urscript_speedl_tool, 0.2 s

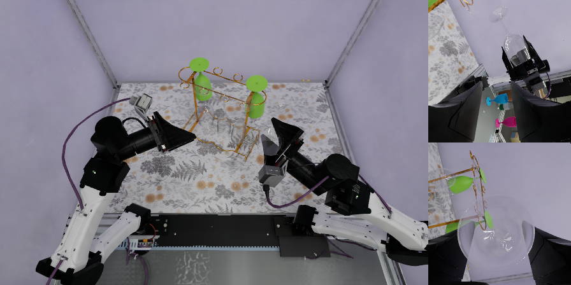R 143 527 341, -74 -9 66, 22 -97 11, 69. L -73 536 333, 88 4 47, 24 -89 -37, 40. Camera 940, -1 86 50, 100 1 0

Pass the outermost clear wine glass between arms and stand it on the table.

speedl(in_tool([-0.105, 0.004, 0.014, -0.14, -0.31, 0.21]), a=5) # right
rq_move(93) # right
speedl(in_tool([0.019, -0.053, 0.009, 0.11, 0.13, 0.36]), a=5) # left
rq_move(143) # left
